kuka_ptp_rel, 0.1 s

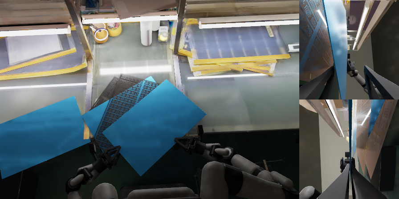R joints 8 77 -33 -116 109 26 -44, 314 -110 68, 41 91 -2, -1 -1 -100, 3. L joints 50 32 32 -128 106 64 -23, 280 164 78, 62 -78 1, 0 1 100, 54. Camera -15 34 1224, 43 -2 -90, -5 -100 0

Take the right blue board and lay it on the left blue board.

R: PTP_REL {A1 0.01, A2 0.24, A3 -0.12, A4 -0.27, A5 0.27, A6 -0.29, A7 0.31}
R: GRIP(0.0)
L: PTP_REL {A1 -0.19, A2 0.13, A3 0.21, A4 0.25, A5 0.17, A6 0.34, A7 0.01}
L: GRIP(55.1)
